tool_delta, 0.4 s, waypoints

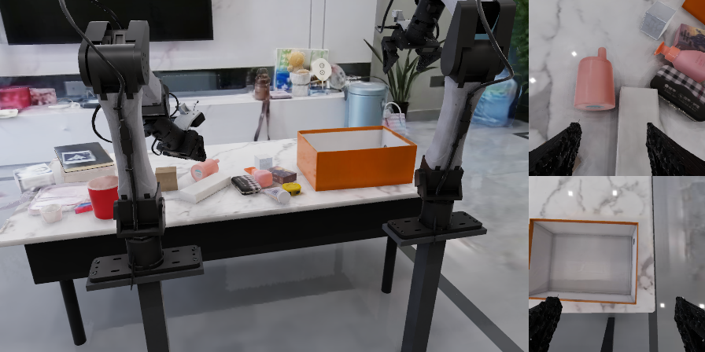R 357 143 1078, -12 86 49, 98 1 21, 94. L -190 361 1023, 39 70 60, 86 -5 -50, 56. Camera 456, 0 38 93, 100 1 0

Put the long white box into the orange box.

R500500500 L465534488500497508501
